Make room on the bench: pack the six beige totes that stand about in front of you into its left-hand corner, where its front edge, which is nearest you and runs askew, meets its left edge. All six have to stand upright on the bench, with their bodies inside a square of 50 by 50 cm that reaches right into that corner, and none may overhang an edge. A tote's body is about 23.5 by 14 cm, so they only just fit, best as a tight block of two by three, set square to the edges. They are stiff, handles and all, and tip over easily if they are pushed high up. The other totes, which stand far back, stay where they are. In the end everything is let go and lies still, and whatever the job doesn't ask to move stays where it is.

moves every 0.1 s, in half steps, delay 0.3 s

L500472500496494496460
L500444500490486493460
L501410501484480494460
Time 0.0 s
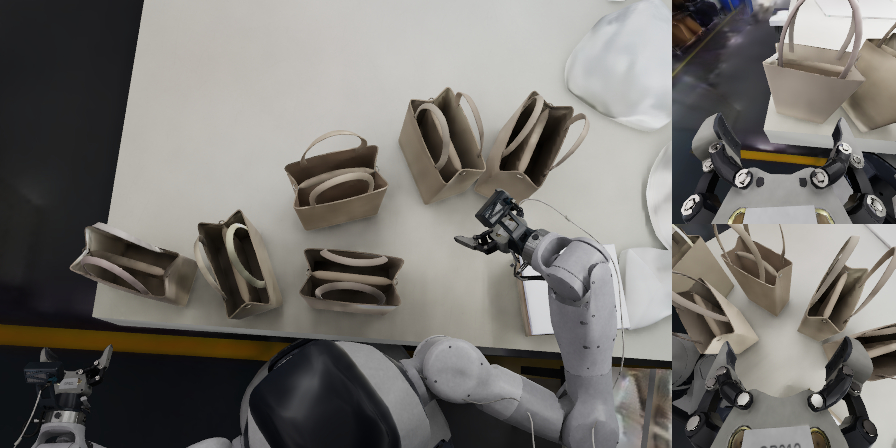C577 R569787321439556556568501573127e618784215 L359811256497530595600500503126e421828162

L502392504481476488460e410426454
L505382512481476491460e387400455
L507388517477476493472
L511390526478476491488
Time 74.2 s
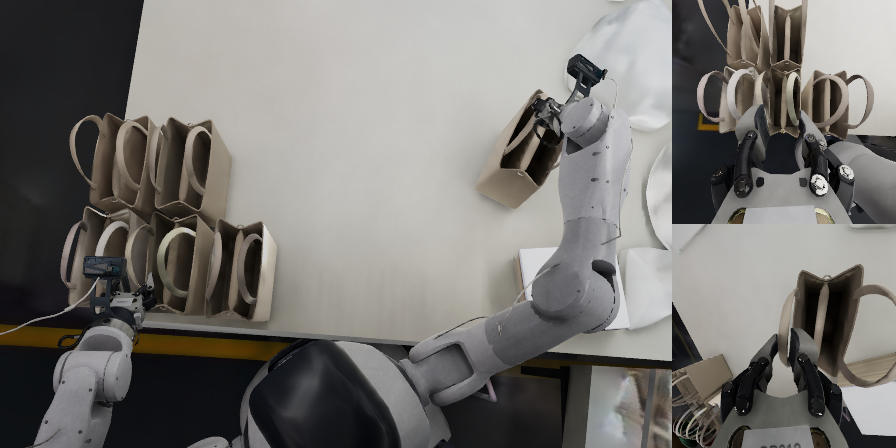C577 R611789381494584555584534458014e595727271 L402773287501567574600500498041e384734163

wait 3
R490498505e499500501
R460496518501498501490e492498509
R417494533501494501490e484498518
R375496541501492501490e477498525
R341496543501488501490e472498531
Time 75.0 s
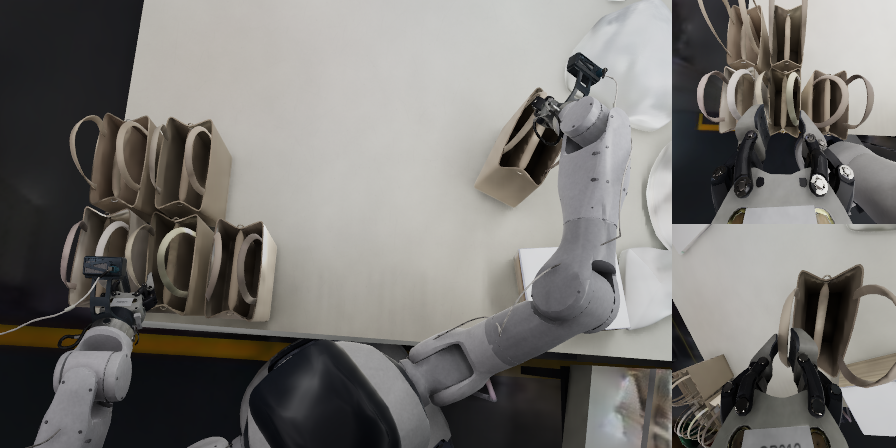C577 R610788382494583556584534458014e595727271 L402773287501567574600500498041e384734163

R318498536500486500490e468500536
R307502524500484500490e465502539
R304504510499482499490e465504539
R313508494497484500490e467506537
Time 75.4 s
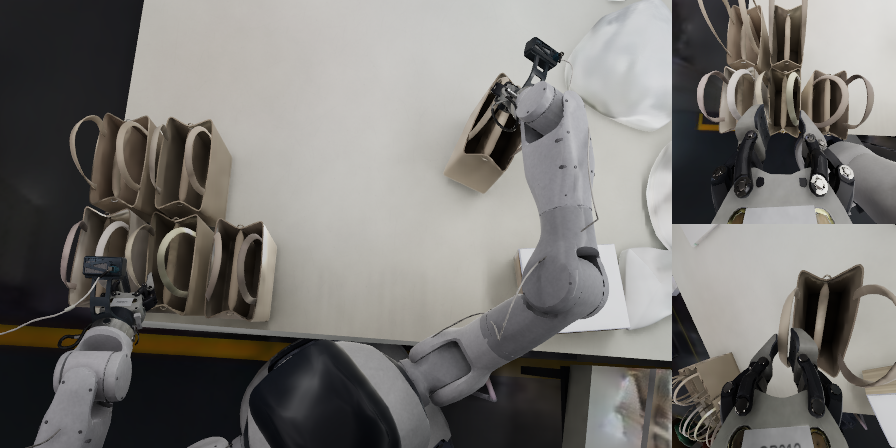C577 R585786390491582556585535462014e591726276 L402773287501567574600500498041e384734163

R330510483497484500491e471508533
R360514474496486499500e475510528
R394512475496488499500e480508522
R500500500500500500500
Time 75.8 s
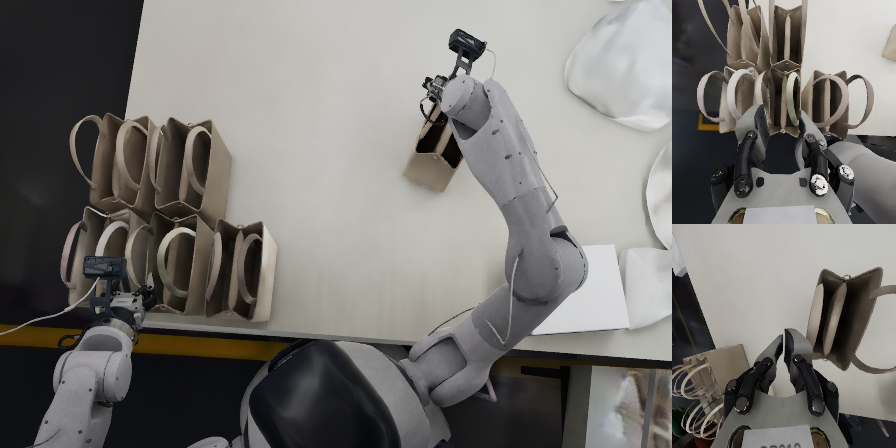C577 R548785392487582556589535470000e584727282 L402773287501567574600500498041e384734163

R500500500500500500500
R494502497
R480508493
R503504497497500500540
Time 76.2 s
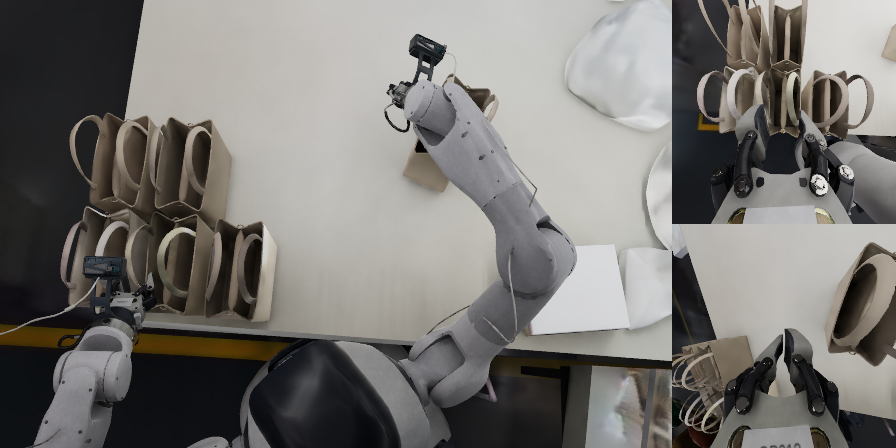C577 R534785390484582555590534474000e581728286 L402773287501567574600500498041e384734163

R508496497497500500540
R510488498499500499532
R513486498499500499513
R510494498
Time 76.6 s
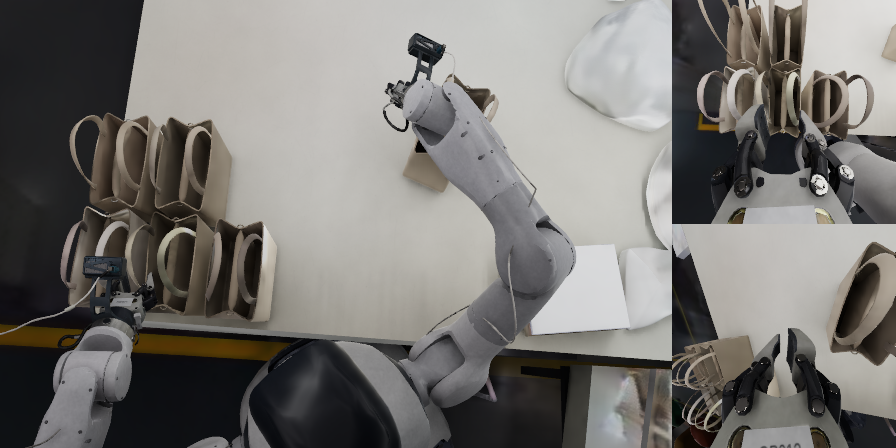C577 R532784389483582554590535475017e581727286 L402773287501567574600500498041e384734163

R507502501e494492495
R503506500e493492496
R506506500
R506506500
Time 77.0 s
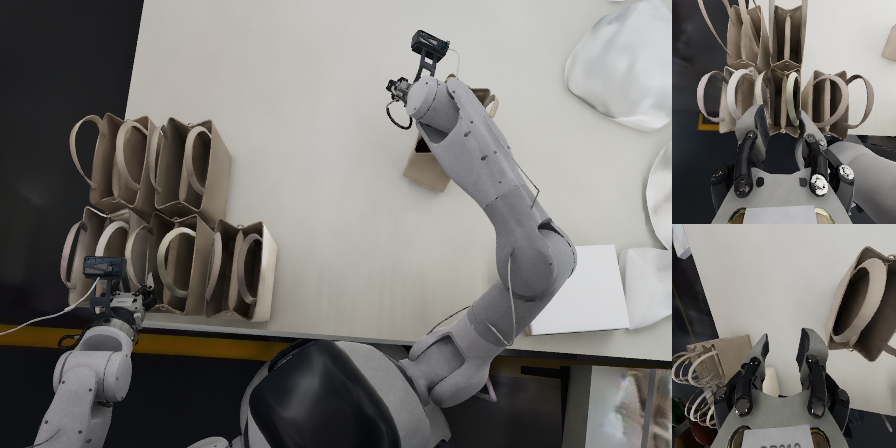C577 R533781389483582554590535475039e581726285 L402773287501567574600500498041e384734163

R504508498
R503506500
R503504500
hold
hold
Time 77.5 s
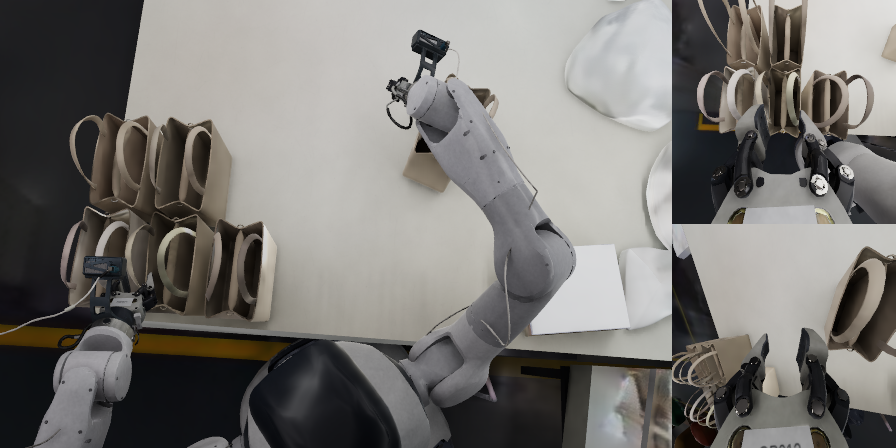C577 R534781389484583554591534475039e581726284 L402773287501567574600500498041e384734163

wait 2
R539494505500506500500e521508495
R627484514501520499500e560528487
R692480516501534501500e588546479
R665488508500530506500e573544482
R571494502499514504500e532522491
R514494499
